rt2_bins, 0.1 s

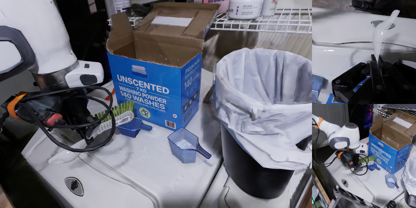R 339 -123 105, 2 1 -100, -14 99 1, 10. Camera 195 -501 443, 62 54 -57, 61 -79 -8

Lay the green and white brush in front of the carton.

0 127 118 125 127 128 123 255
